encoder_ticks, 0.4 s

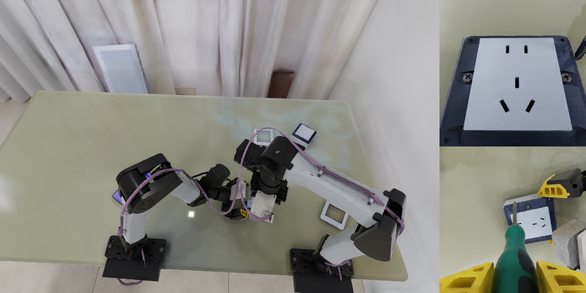R joints 56 89 86 -90 0 -109, 140 -103 198, -3 -5 -100, 26 96 -6, 28. L joints -50 111 38 34 35 24, 187 -63 23, -3 -85 -52, -100 3 2, 86. Camera -128 18 895, 54 4 -84, 7 -100 0
2687,3061,3028,1019,2050,810,28,1475,3308,2480,2433,2443,2318,86

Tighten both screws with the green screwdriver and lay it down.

2688,3043,3033,1056,2054,811,0,1475,3308,2480,2434,2442,2317,81
